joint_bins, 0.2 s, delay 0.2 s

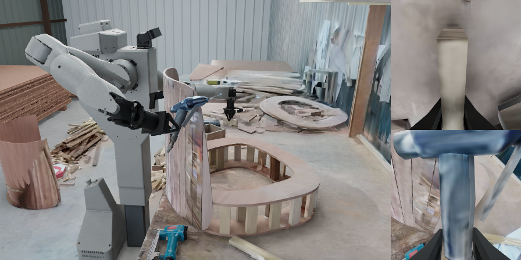R joints -38 -124 64 88 -85 32 73, 360 -678 491, 58 68 -45, 82 -50 29, 31. L joints 30 50 -8 -41 -40 23 81, 533 766 58, -1 0 -100, -56 -83 1, 20. Camera 560 -1745 881, -11 93 -34, 99 12 0

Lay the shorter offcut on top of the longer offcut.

128 128 128 128 128 128 128 0 130 135 123 121 133 133 134 0
